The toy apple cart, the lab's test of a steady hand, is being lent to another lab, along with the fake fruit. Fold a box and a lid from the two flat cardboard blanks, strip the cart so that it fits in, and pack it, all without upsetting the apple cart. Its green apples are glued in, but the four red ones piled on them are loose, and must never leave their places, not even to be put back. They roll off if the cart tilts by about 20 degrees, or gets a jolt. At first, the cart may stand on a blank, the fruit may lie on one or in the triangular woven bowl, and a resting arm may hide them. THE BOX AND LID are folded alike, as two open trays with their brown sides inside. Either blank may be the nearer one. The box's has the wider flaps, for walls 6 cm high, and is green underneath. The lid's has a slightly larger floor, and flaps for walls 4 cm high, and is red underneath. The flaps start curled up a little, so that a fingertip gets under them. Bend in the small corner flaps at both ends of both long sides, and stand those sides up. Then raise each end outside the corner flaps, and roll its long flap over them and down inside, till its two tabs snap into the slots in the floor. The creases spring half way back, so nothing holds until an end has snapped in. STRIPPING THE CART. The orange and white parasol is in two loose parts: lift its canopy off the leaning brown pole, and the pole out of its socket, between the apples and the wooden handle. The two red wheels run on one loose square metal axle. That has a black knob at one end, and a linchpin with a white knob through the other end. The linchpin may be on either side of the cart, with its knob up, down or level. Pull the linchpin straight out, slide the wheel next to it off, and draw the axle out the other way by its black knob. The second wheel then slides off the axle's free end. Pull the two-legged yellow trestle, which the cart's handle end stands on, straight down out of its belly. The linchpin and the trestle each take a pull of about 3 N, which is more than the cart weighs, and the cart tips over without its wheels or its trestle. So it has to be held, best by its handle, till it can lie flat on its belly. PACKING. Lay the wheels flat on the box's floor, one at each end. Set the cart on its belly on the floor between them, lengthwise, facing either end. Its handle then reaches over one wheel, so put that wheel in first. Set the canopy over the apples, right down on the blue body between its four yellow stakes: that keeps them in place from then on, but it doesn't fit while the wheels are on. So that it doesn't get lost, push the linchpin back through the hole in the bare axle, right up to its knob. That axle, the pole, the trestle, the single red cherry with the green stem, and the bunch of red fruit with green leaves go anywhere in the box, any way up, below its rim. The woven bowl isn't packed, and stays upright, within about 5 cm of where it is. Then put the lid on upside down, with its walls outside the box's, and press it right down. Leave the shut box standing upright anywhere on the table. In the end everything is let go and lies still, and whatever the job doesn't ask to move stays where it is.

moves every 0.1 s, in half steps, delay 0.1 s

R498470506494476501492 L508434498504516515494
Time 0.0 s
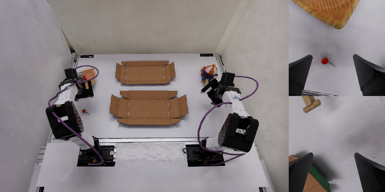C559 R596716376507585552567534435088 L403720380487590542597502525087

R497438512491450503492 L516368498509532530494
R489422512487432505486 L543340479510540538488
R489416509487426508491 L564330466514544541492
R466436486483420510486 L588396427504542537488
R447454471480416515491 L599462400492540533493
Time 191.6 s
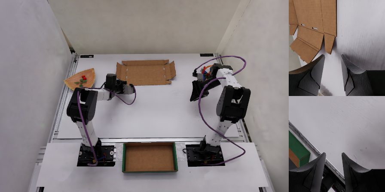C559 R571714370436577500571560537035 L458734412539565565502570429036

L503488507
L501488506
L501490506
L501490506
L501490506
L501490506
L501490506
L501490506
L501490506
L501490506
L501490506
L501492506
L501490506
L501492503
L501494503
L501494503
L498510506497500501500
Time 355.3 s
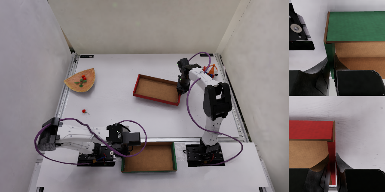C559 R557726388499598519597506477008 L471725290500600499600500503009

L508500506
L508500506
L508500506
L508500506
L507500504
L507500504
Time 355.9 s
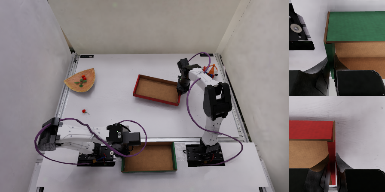C559 R557727388499598519597506477008 L471725290500600499600500503009

L505500503
L503500502
L503500502
L503500502
L503500502
L503500502
L503500502
L503500502
L503500502
L503500502
L513480516502500494493
L521460529503500492493
L521456565503492492493
L512462593504488498493
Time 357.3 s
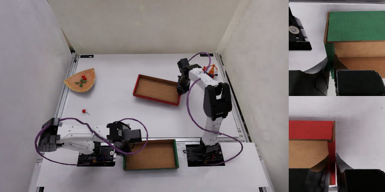C559 R557726388499598520597506477008 L476721295505600501600495506009

L500482614503490502493
L498494617504498505493
L502498615503512502493
L506496613503520502493
L509494615503528499493
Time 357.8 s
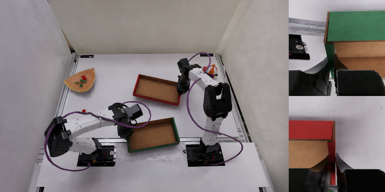C559 R557726388499598520597506477008 L476720319501600502599498516009

L511494616504532498493
L509498615504528498493
L508502612504520498493
L507518589503516499493
L508534571501512498493
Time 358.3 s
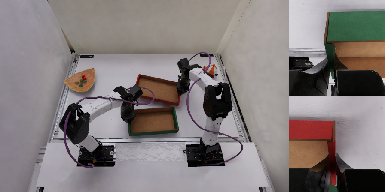C559 R557726388499598520597506477008 L477721340501600503600499508009

L500546532498510499493
L496550507496508499493
L496536495
L496526488
L496516488
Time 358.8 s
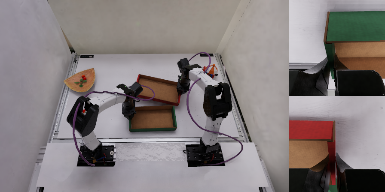C559 R557726388499598520597506477008 L477729347500600503600500504008

L496514488
L496514488497502501529
L496514488497500501529
L495512487496500502525
L495510487
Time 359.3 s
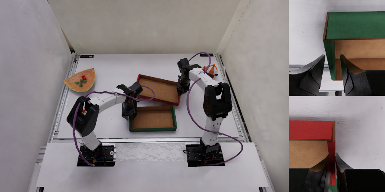C559 R557726388499598520597506477008 L478729347501600503600499503036

L494508484494500501500
L494508484
L493506486
L495456487498500499500
L496406488501500498500
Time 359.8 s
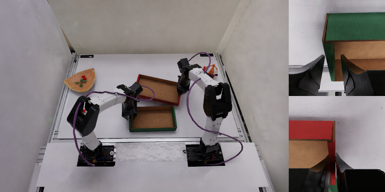C559 R557726388499598520597506477008 L478730347501600503600499503036

L496368488
L495342487503500495500
R497456505506500502492 L485386475
R494412508514500505492 L476438464492500504500
R491388477511498505492 L440470460492506502500
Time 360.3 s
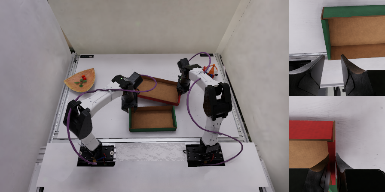C559 R557725388499598519597506477008 L480709350505599509600494503036

R489376449508498506492 L411470464499510494500
R485410405499502504492 L392452477520522482500
R480452373489506505492 L391436486535536473500
R476494353482516502492 L400430490548548475500
R479516346477524501492 L409436496557556481500
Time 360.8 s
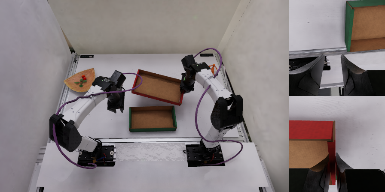C559 R556708376496596526596510475008 L462702348511598518599490497036

R480516356482526502492 L412444498561556493500
R482510362484524502492 L413446499565554503500
R483506365487518501492 L433454503559548509500
R482506367487514501492 L451462505551544513500
R484510363485510497492 L481480506532536510500
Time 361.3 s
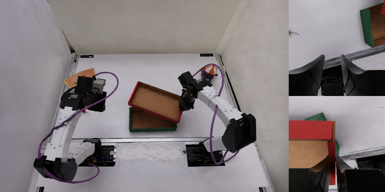C559 R551709346496598519593511465008 L440689347518584552596497471036

R487510363485506494492 L502494508517528504500
R488510361486492493492 L513502509508520498500
R491510361487482491492 L515504506503514495500
R495510361489464488492 L514510500499508494500
R498508361490452486492 L515516496493506493500
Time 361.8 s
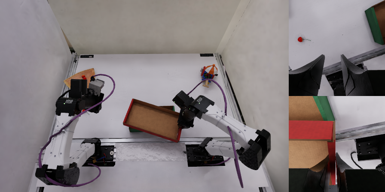C559 R546709319492599515597511477008 L438688348519581555593503462036

R498514364491454484492 L515514496495506494500
R501518367493460486492 L513514495496506492500
R497554394495480487492 L514510493497506493500
R492584422497498491492 L514510493497506493500
R491574463498512492492 L514508493497506493500
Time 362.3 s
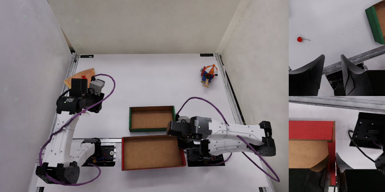C559 R546714294493599508599506509008 L438689348519582553593503462036

R482544490502514497492 L514508493497506493500
R474512502503512502492 L514508493497506493500
R481506504504506501492 L514508493498506492500
R491506503 L514508493498506492500
R495506504 L513508495497504493500
